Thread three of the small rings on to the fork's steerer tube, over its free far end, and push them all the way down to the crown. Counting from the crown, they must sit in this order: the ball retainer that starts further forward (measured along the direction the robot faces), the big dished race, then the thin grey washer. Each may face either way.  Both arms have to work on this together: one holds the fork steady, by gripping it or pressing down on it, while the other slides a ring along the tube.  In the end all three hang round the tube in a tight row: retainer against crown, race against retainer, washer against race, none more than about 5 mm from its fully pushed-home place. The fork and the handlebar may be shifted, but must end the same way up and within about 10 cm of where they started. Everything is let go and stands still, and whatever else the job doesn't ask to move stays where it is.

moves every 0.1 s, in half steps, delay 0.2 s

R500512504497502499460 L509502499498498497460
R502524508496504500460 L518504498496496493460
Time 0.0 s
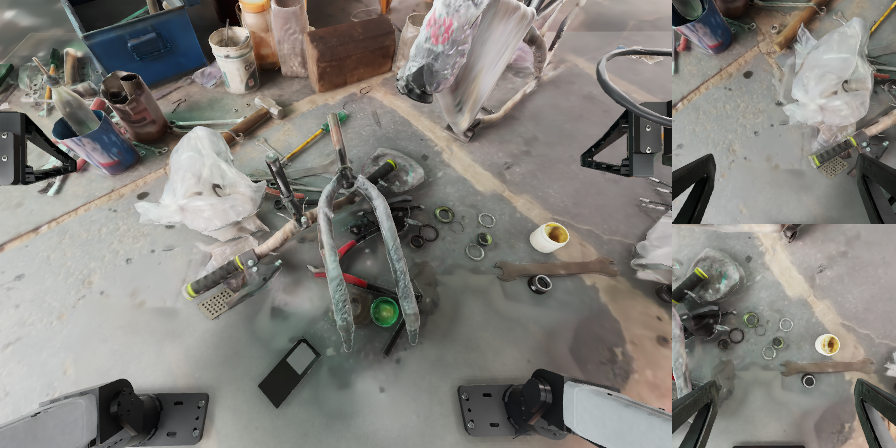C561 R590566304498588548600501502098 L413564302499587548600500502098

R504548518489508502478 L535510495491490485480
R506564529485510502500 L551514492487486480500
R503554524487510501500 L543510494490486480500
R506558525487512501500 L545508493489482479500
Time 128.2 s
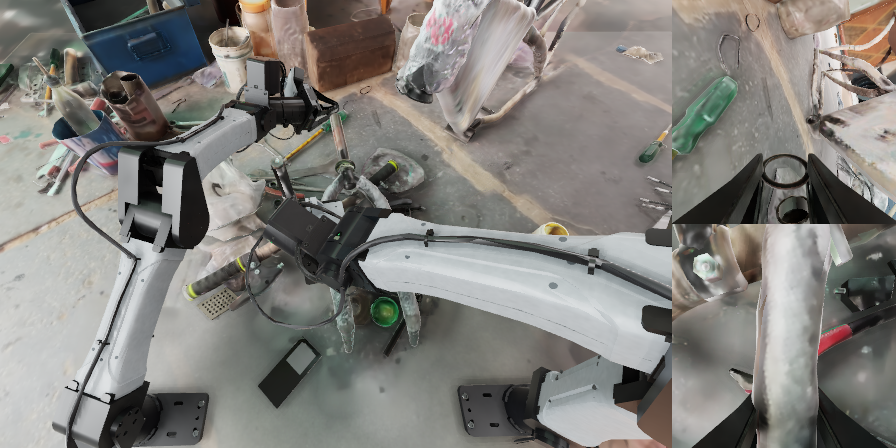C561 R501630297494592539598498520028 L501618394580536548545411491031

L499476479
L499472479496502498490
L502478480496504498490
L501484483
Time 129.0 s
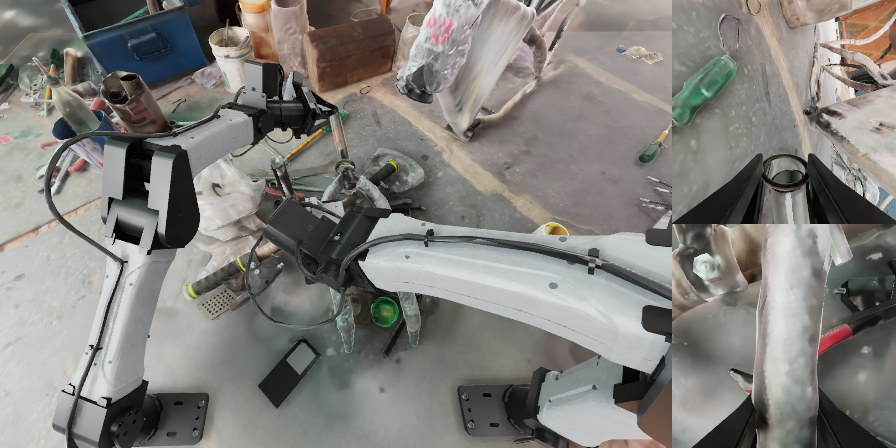C561 R501630297494592539598498520028 L501617389581537545544410495031

L499490491
L498492492
L499492494
L499490494
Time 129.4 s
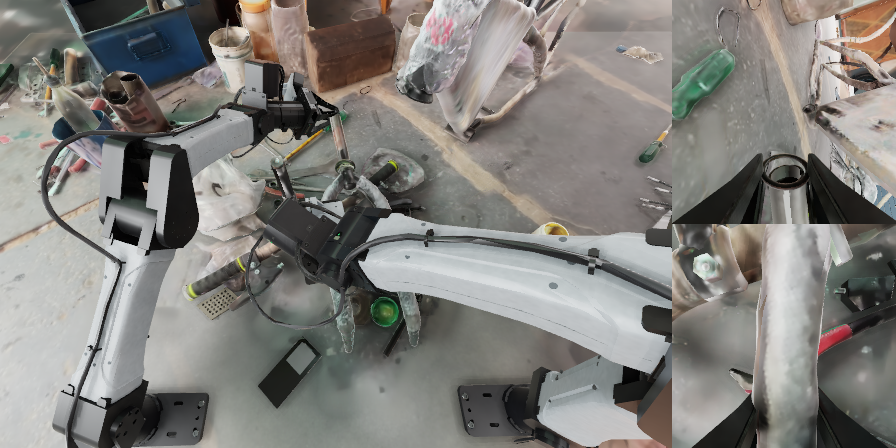C561 R501630297494592539598498520028 L502617388581537545544410495031

L500490496
L498492497
hold
hold
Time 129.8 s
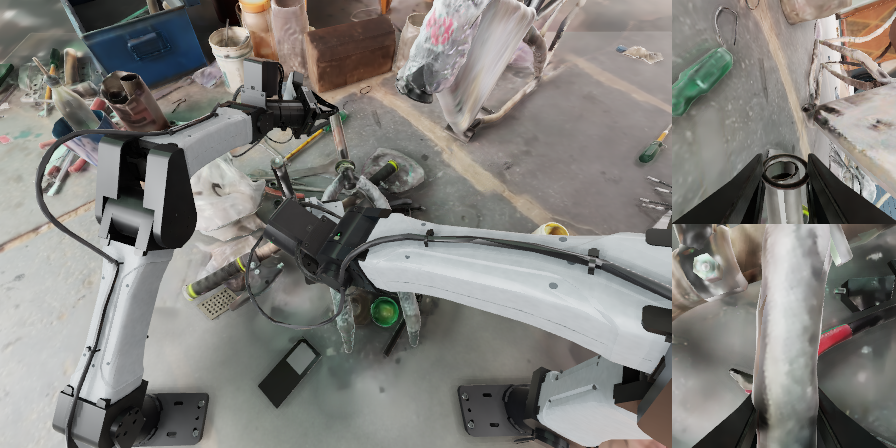C561 R501630297494592539598498520028 L501615388581537545544410495031

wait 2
L502504499
L503506498
L508510498
L512510500
L512512500
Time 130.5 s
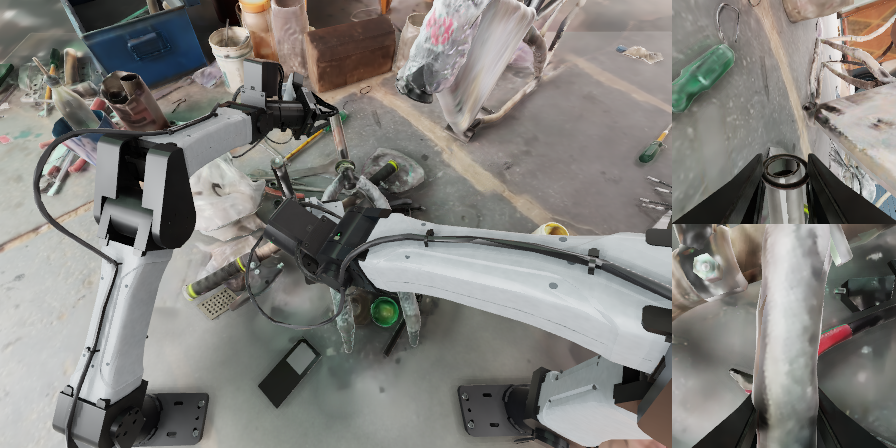C561 R501630297494592539598498520028 L501617387581538544544410497031

L513514499
L510514501
L508512502
L507512503
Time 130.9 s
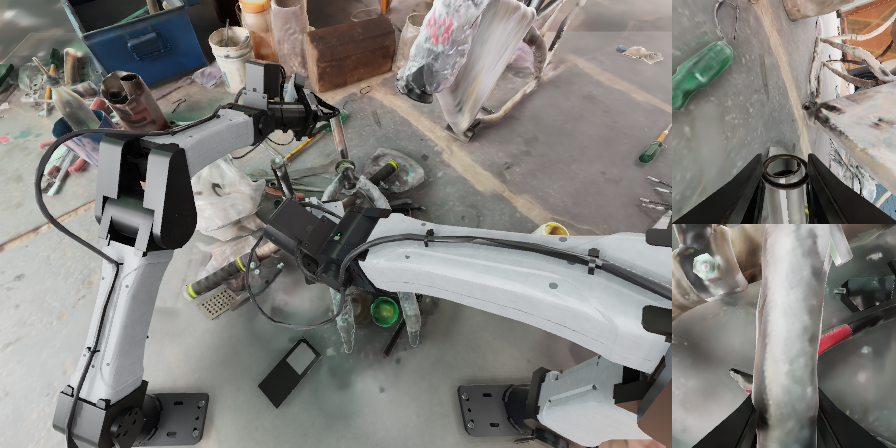C561 R501630297494592539598498520028 L502617387582538544544410496031

L507512503
L507512503
L507512503
L506512501
L506512501
L506512501
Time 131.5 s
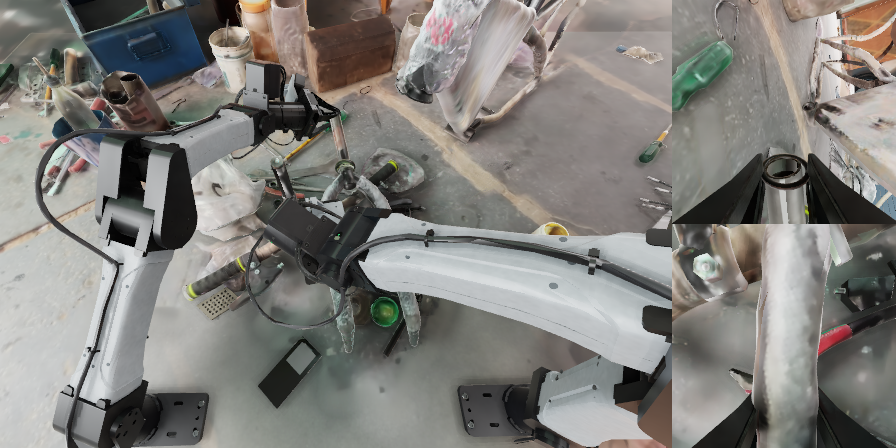C561 R501630297494592539598498520028 L502617387581538544544410496031

L504512500
L504512500
L503514498
L502514496
L502514496
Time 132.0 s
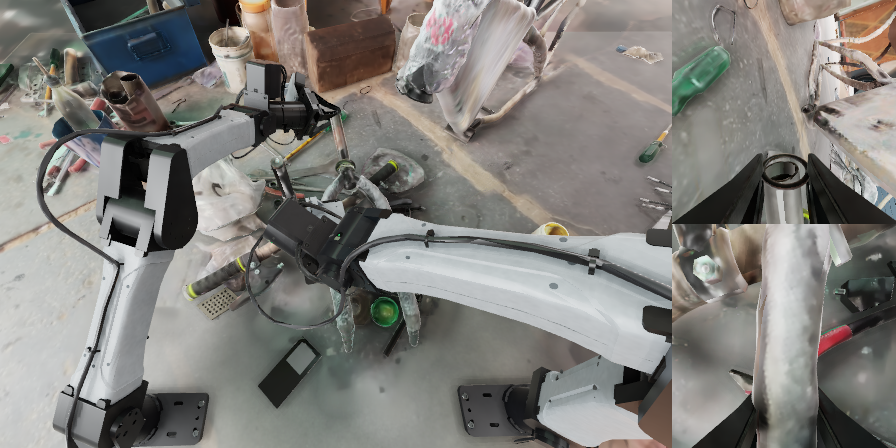C561 R501630297494592539598498520028 L503616388581537546544410495031

L502514496
L503514498
L503514498
L503514498
L503512498
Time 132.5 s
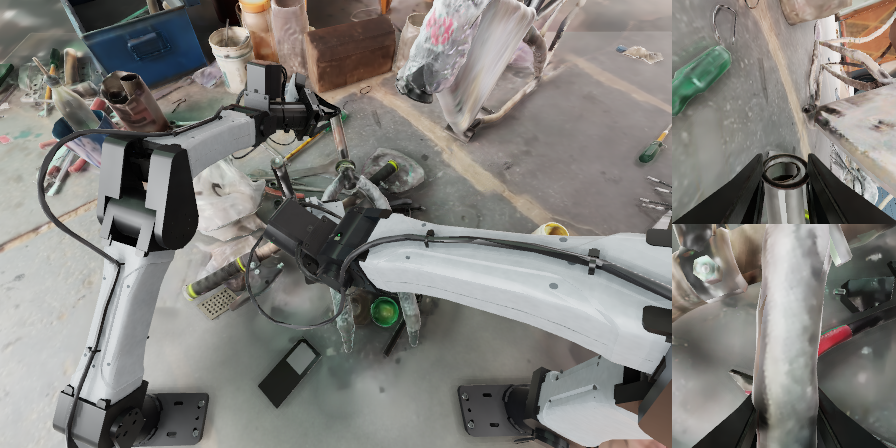C561 R501630297494592539598499520028 L503617388581537546544410495031

L503512498
L503512498
L503512498
L501512497
L501512497
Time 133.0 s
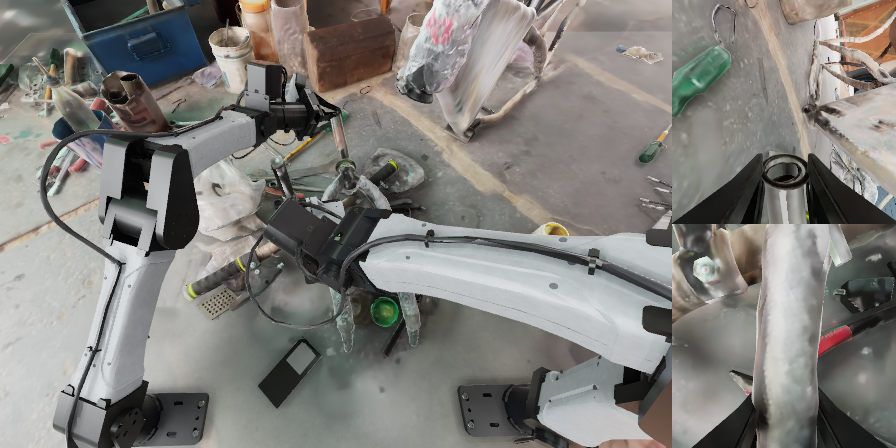C561 R501630297493592540598499519028 L503617388581537545543410495031

L501512497
L501512497
L501512497
L501512497
L501510497
L501510497
L501510497
L501510497
L501510497
L501510497
L501510497
L501510497
L501510497
L501508497
L501508497
L501510497
L501510494497502499490
L502510492
L503510489496504500490
L503510482491506501490
L502508477490508499490
L504504479492506498490
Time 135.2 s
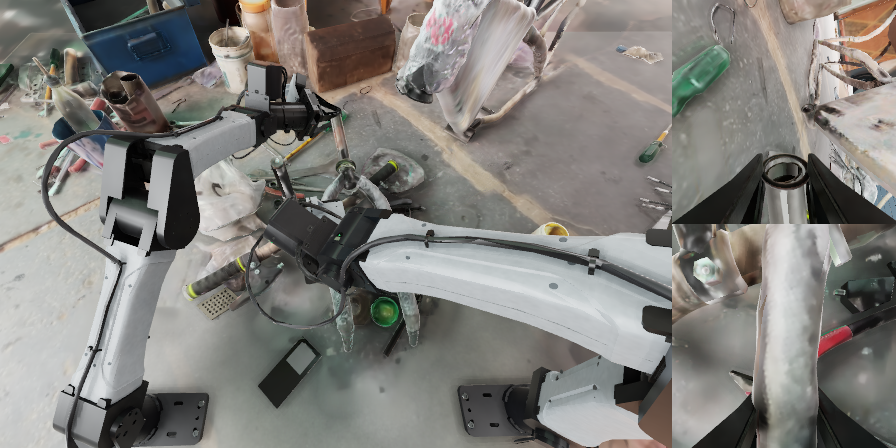C561 R501630297493592540598499519028 L503617388582537545543410495031

L504502476490508499490
L502502473488508500490
L503500475490508499490
L504500479493506500490
